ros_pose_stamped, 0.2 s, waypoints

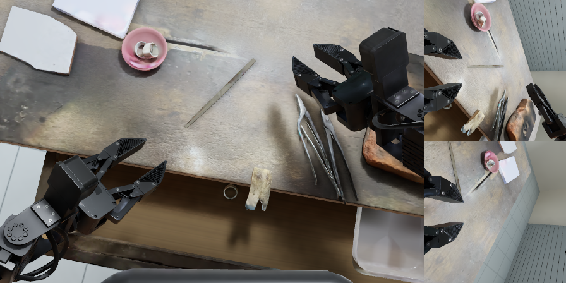R 453 -119 120, 62 49 -61, 62 -79 -1, 36. L 274 122 87, 62 -53 -58, -66 -75 -2, 44. Camera 157 8 821, 20 2 -98, 10 -100 0
right_pose: {position: {x: 0.4527, y: -0.1189, z: 0.1198}, orientation: {x: -0.848, y: -0.291, z: -0.418, w: 0.147}}
right_gripper: {position: 0.0364}
left_pose: {position: {x: 0.2744, y: 0.1216, z: 0.0871}, orientation: {x: 0.829, y: -0.320, z: 0.431, w: 0.154}}
left_gripper: {position: 0.0442}

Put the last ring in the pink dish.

right_pose: {position: {x: 0.4503, y: -0.1317, z: 0.1179}, orientation: {x: -0.851, y: -0.289, z: -0.415, w: 0.144}}
right_gripper: {position: 0.0375}
left_pose: {position: {x: 0.2536, y: 0.1023, z: 0.0826}, orientation: {x: 0.832, y: -0.316, z: 0.428, w: 0.160}}
left_gripper: {position: 0.0459}
